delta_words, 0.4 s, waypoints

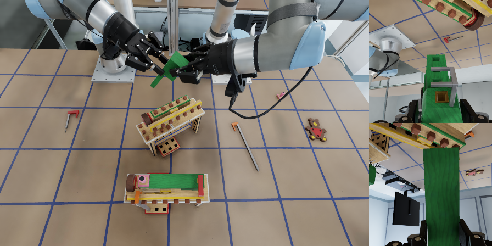R -47 366 402, 79 50 -35, 39 1 92, 40. L -4 346 385, -79 50 35, -40 0 -92, 54. Camera 809, 4 87 50, 100 -4 0

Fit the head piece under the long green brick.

R down 1 tipaway 0 close 39 L right 47 up 18 near 21 tipnear 3 cw 2 tipright 1 close 1
